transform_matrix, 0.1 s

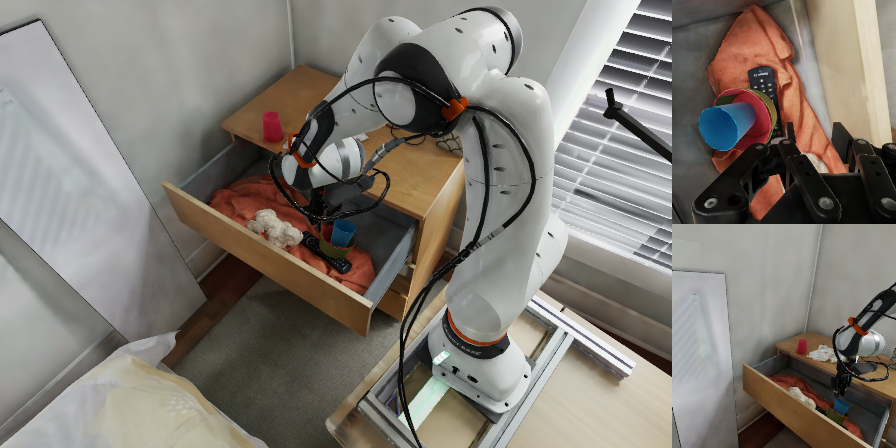R 469 -29 13, -11 13 -98, 8 99 13, 41. Camera -41 436 888, 44 -44 -78, -71 -70 0
matrix: -0.991 0.082 -0.109 0.469 0.067 0.989 0.135 -0.029 0.119 0.126 -0.985 0.013; gripper: 0.041

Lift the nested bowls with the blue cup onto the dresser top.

matrix: -0.992 0.088 -0.089 0.489 0.078 0.990 0.118 -0.052 0.098 0.110 -0.989 -0.024; gripper: 0.037
